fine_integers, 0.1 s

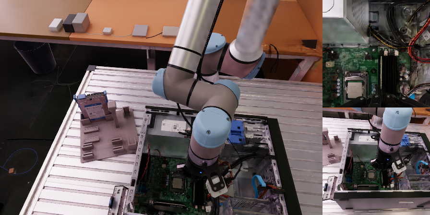R 481 -36 64, 0 0 -100, 2 100 0, 3. Camera 744 -117 756, -62 -6 -79, -10 100 0
48088,-3584,6357,297,31375,1,330

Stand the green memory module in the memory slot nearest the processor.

48102,-3589,5659,260,31377,4,0
